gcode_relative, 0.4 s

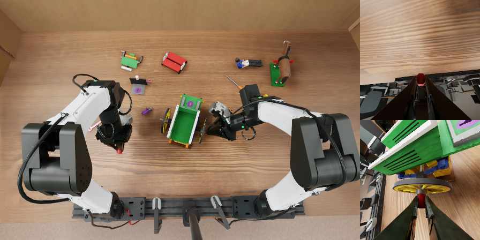R 261 -85 62, -12 79 -60, 83 -25 -50, 16. L 202 239 76, -47 1 -88, -13 -99 6, 17. Camera 59 26 791, 32 0 -95, -2 -100 0

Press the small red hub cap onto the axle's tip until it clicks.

T1 G91 G1 X0.0 Y0.0 Z0.0 A0.0 B0.0 C0.0 S0.0
T2 G91 G1 X19.7 Y-10.6 Z7.6 A-9.1 B-3.8 C12.0 S0.0
